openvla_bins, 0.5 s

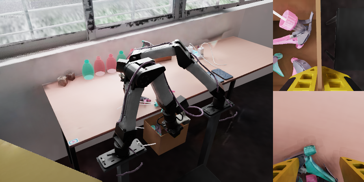R -20 13 1266, -6 79 61, 70 -40 59, 59. L 195 227 1096, 26 71 65, 54 46 -71, 3. Camera 739, 0 -84 -55

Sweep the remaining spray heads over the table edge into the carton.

147 137 113 116 135 117 157 128 128 128 128 128 128 0
